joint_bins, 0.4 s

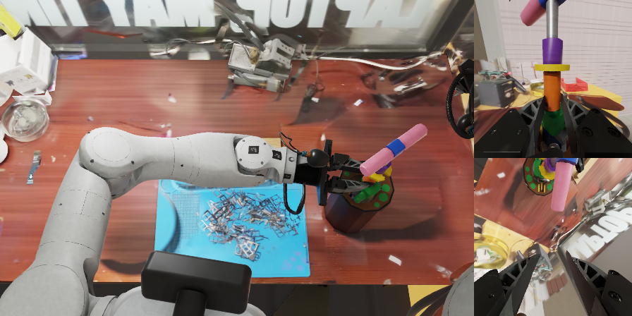R joints 82 -72 -108 -91 20 -45 19, 475 -393 458, 49 -2 -87, 57 76 30, 51. L joints 16 -81 20 -73 -80 -26 -20, 395 -281 254, 2 -100 0, -100 -2 -1, 26. Camera 0 -62 1121, 41 7 -91, 17 -98 0

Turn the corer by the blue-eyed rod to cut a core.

117 106 135 130 199 110 193 161 128 128 128 128 128 128 128 0
